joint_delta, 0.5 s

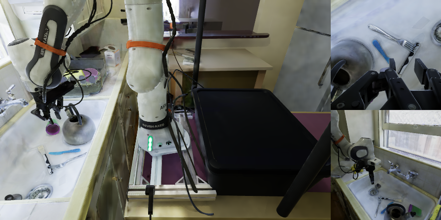R joints -11 2 5 -150 -14 153 32, 436 -60 127, 1 -11 -99, 44 89 -9, 35. Camera -44 633 616, -1 -84 -54, -100 1 0

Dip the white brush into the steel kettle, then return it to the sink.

R648807379644358693848501
